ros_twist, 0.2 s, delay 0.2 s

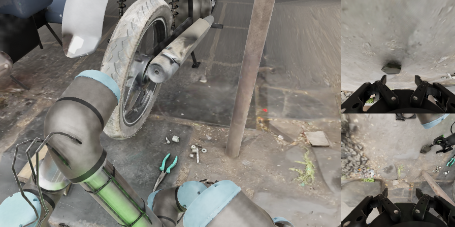R 369 -477 426, 49 -2 -87, 2 100 -1, 87. L 306 -172 42, 57 -41 -72, 58 81 0, 88. Camera -334 -100 928, 76 18 -63, 23 -97 0

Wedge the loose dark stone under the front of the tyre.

right_twist: {linear: {x: 0.000, y: 0.000, z: 0.000}, angular: {x: 0.00, y: 0.00, z: 0.00}}
right_gripper: {position: 0.088}
left_twist: {linear: {x: 0.003, y: 0.004, z: -0.002}, angular: {x: 0.00, y: 0.02, z: -0.03}}
left_gripper: {position: 0.088}
